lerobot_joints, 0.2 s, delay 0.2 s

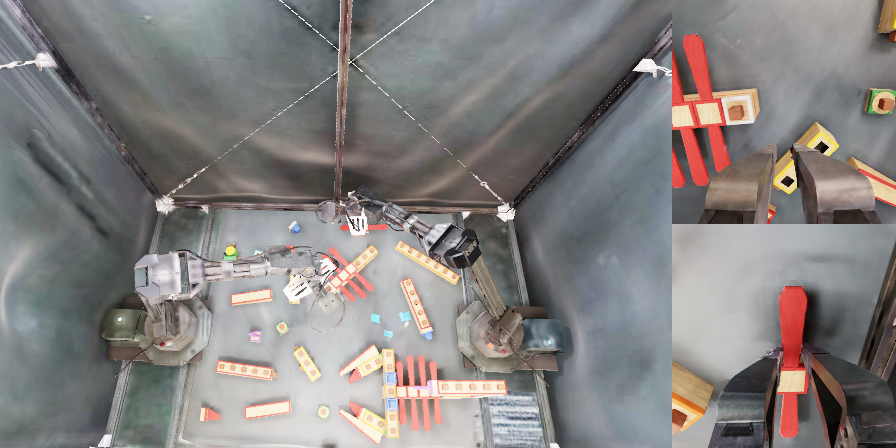R joints -41 43 -25 1 70 -44, 354 -63 21, 1 2 -100, 100 5 1, 12. L joints 16 14 7 -2 68 66, 106 70 107, -4 -3 -100, -63 77 0, 11. Camera -220 17 1235, 43 -1 -90, 2 -100 2
{"right_j1.pos": -40.9, "right_j2.pos": 43.0, "right_j3.pos": -25.2, "right_j4.pos": 0.7, "right_j5.pos": 69.8, "right_j6.pos": -44.1, "right_grip.pos": 17, "left_j1.pos": 16.0, "left_j2.pos": 13.6, "left_j3.pos": 6.5, "left_j4.pos": -2.1, "left_j5.pos": 68.2, "left_j6.pos": 66.0, "left_grip.pos": 15}

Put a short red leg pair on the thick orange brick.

{"right_j1.pos": -41.0, "right_j2.pos": 42.7, "right_j3.pos": -25.8, "right_j4.pos": 0.7, "right_j5.pos": 71.5, "right_j6.pos": -44.2, "right_grip.pos": 0, "left_j1.pos": 16.1, "left_j2.pos": 11.9, "left_j3.pos": 8.0, "left_j4.pos": -2.1, "left_j5.pos": 68.6, "left_j6.pos": 66.2, "left_grip.pos": 16}
